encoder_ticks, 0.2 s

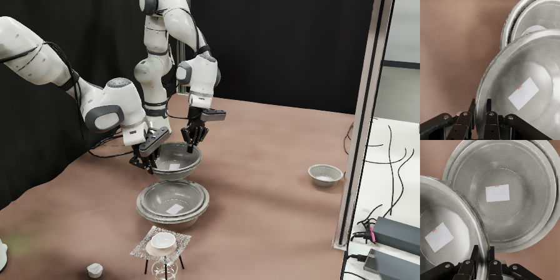R joints 42 3 12 -138 9 156 63, 325 -65 171, 9 27 -96, -30 -91 -29, 15. L joints 1 9 -44 -130 -14 142 -13, 388 125 170, -8 -26 -96, -32 -91 28, 15. Camera 984 -1109 860, -35 83 -43, 92 39 0
2529,2078,2179,480,2152,3827,2765,15,2062,2146,1545,565,1893,3667,1905,15

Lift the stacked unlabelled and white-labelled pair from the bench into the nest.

2494,2053,2156,452,2239,3818,2593,0,2015,2224,1569,636,1954,3680,1804,0
